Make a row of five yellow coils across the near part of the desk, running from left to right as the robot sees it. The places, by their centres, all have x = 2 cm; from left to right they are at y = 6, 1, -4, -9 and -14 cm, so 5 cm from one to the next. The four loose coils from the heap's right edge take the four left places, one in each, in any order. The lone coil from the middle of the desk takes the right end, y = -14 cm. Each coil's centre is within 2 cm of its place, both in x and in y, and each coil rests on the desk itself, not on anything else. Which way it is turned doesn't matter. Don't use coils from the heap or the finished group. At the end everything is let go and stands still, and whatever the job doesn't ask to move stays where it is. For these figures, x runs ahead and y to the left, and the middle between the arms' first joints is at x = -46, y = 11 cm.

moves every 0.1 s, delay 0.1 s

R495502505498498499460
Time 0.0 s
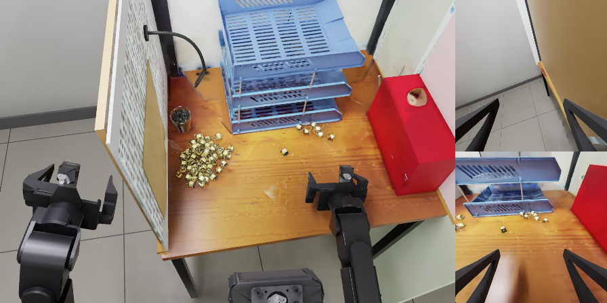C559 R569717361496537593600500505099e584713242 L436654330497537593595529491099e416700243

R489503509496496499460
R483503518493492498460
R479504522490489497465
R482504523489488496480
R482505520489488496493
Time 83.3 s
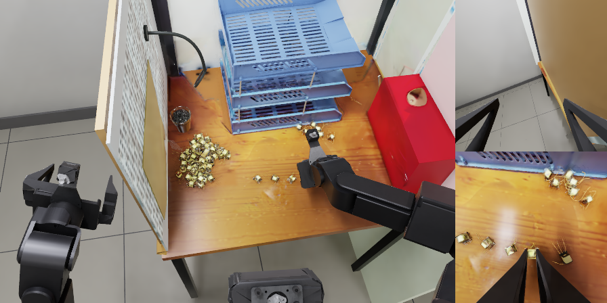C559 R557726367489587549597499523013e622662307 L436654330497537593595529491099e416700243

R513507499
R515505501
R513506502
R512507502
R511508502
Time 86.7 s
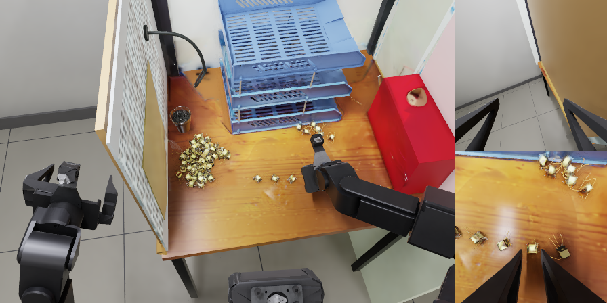C559 R561727365491588547598499521029e624662305 L436654330497537593595529491099e416700243

R500471493
R499478494
R500483495
R501490498
R501494500
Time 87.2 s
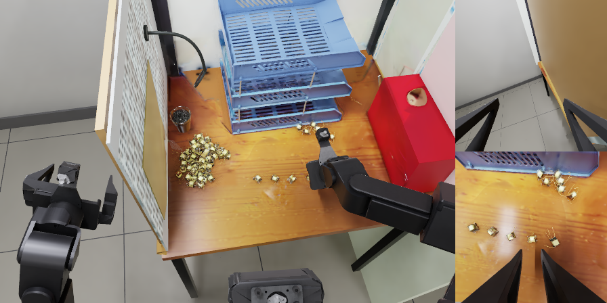C559 R561718362490587547598500521029e628657305 L436654330497537593595529491099e416700243

R501496501
R502496501
R502496501
R502496501
R501497501
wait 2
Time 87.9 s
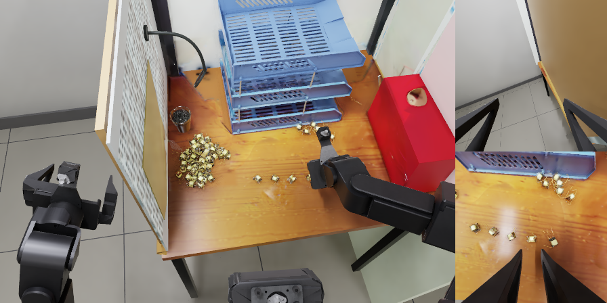C559 R561717362490587548598499522029e628656305 L436654330497537593595529491099e416700243

hold
hold
hold
hold
hold
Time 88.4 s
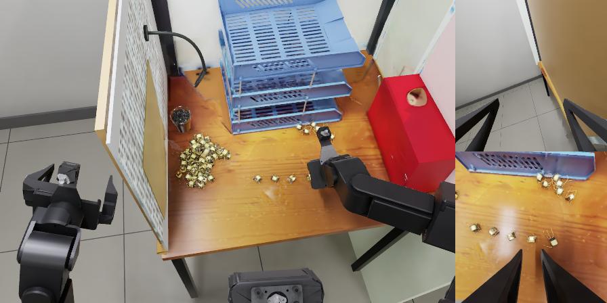C559 R561716362490587548598499522029e628656305 L436654330497537593595529491099e416700243

hold
hold
hold
hold
hold
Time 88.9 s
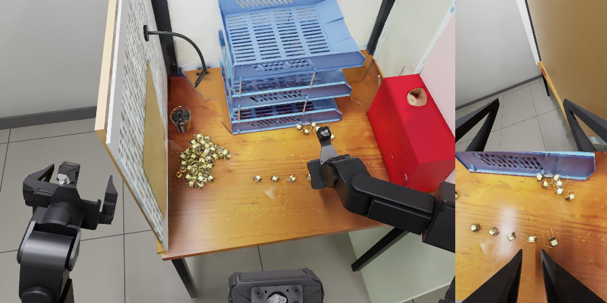C559 R561716362490587548598499522029e628656305 L436654330497537593595529491099e416700243

hold
hold
hold
hold
hold
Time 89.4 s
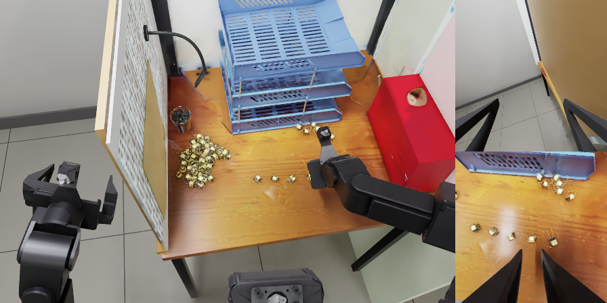C559 R561716362490587548598499522029e628656305 L436654330497537593595529491099e416700243

done
